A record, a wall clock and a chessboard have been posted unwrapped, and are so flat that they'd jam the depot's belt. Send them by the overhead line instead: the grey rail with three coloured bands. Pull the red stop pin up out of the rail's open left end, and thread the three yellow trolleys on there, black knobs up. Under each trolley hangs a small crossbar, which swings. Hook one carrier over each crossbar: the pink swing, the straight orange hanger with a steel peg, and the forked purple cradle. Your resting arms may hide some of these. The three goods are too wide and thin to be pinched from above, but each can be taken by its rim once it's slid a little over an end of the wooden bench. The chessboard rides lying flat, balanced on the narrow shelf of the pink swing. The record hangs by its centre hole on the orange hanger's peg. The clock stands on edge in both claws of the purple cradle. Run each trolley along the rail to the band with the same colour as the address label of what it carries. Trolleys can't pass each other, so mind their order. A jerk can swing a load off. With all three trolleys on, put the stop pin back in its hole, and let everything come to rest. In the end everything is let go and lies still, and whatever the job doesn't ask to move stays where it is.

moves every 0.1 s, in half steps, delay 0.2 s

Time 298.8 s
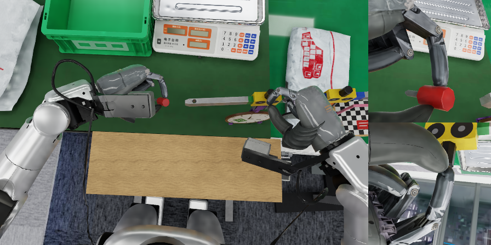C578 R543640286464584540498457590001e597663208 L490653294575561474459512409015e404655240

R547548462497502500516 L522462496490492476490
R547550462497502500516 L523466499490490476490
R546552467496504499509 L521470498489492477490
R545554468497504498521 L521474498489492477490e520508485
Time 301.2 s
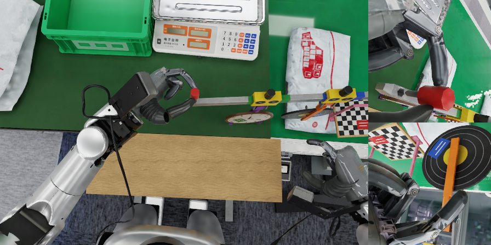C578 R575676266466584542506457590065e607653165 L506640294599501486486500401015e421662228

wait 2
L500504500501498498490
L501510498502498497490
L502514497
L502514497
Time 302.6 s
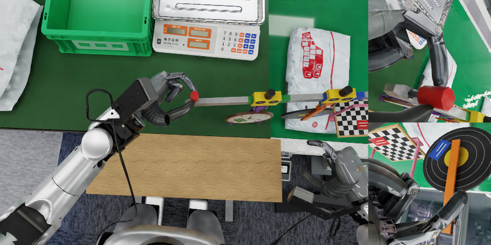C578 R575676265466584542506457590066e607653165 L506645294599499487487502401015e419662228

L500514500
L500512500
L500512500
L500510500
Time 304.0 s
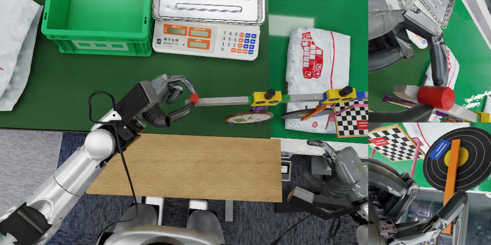C578 R575676265466584542506457590066e607653165 L506648294599499487487502401016e419662228

hold
hold
L501500498501500498518
L500500500500500500518
L500500500500500500510
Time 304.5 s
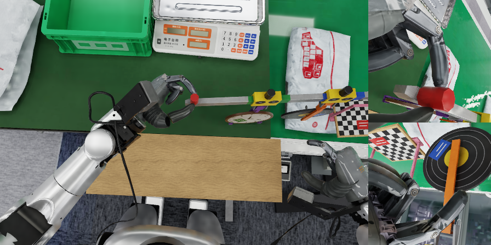C578 R575676265466584542506457590066e607653165 L506648294599499487487502401020e419662228

hold
hold
hold
hold
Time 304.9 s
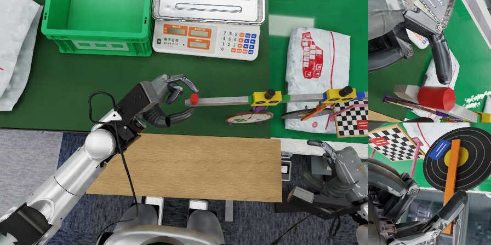C578 R575676265466584542506457590066e607653165 L506649294599499487487502401030e419662228

L480498500
L460498504
L445482490500500503510
L443464474500500503510
L441448463499500502514
L441444458499500502511
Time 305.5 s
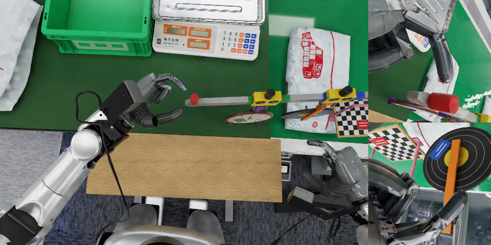C578 R575676265466584542506457590066e607653165 L498645293599499486486503401036e413662226

L465468473502500501507
L489496492
L497504500
hold
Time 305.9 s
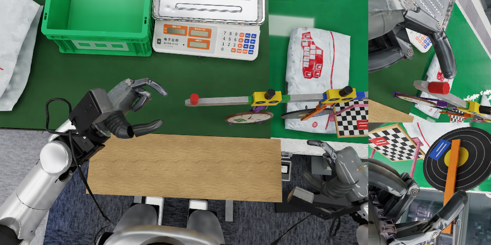C578 R575676265466584542506457590066e607653165 L490636287599499486486503401046e406663222

hold
hold
hold
hold
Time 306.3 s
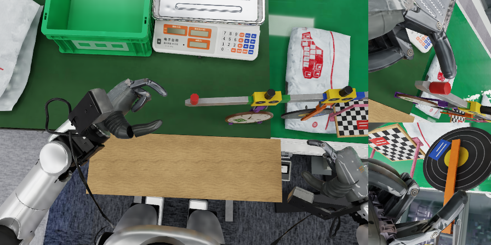C578 R575676265466584542506457590066e607653165 L490636287599499486486503401046e405663221

hold
hold
hold
hold
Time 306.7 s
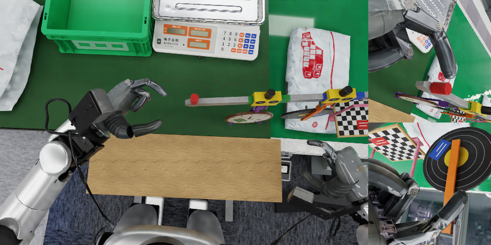C578 R575676265466584542506457590066e607653165 L489636287599499486486503401046e405663221

hold
hold
hold
hold
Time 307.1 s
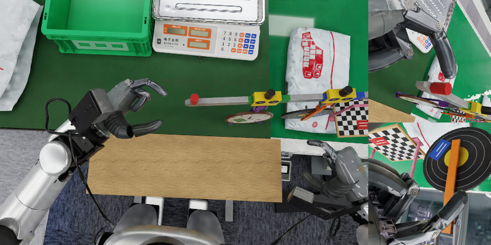C578 R575676265466584542506457590066e607653165 L489636287599499486486503401046e405663221

done
